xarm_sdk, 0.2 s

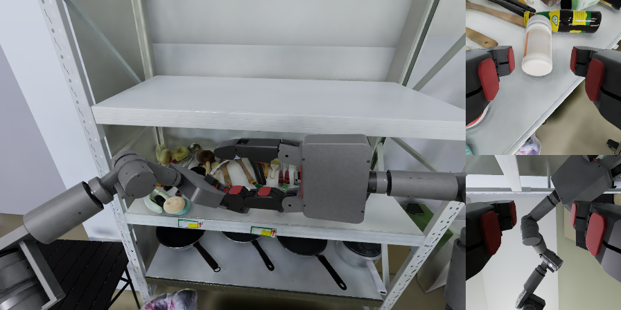R 566 11 322, 34 92 -19, -8 -17 -98, 106. L 787 -12 52, 49 -58 -65, -78 -62 -3, 106. Base. Camera 130 0 623, 87 0 -50, 0 -100 1
right.set_servo_cartesian([565.9, 11.2, 322.2, -100.9, 1.1, -20.7])
right.set_gripper_position(850)
left.set_servo_cartesian([787.0, -12.2, 52.2, -177.2, -49.1, -53.6])
left.set_gripper_position(850)
base.move(0.0, 0.0, 0.0)

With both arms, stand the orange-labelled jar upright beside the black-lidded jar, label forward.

right.set_servo_cartesian([566.0, 11.2, 322.2, -100.9, 1.0, -20.7])
left.set_servo_cartesian([791.7, -18.7, 40.8, -177.5, -48.9, -53.3])
left.set_gripper_position(849)
